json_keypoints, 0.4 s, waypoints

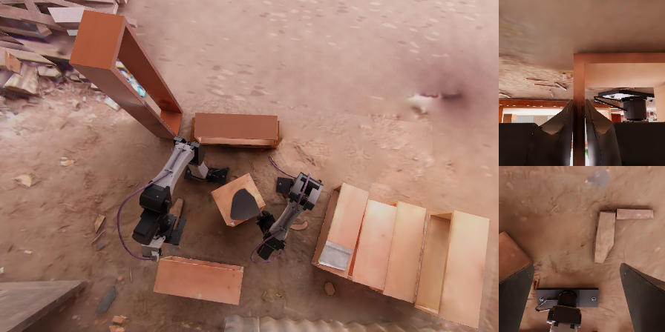R 274 -273 301, 46 0 -89, 0 -100 0, 87. L 152 62 56, -39 -27 -88, 57 -82 0, 11. Camera 244 23 1340, -23 -3 -97, -14 99 0
{"right": {"points": [219.0, -272.6, 407.8, 274.6, -219.4, 301.3, 274.1, -326.4, 301.4]}, "left": {"points": [198.8, 95.4, 162.0, 161.0, 49.7, 56.5, 143.2, 75.1, 56.4]}}

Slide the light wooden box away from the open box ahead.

{"right": {"points": [219.0, -272.6, 407.9, 274.7, -219.4, 301.5, 274.2, -326.4, 301.5]}, "left": {"points": [216.8, 115.8, 154.7, 173.6, 72.1, 51.1, 161.6, 88.1, 51.3]}}
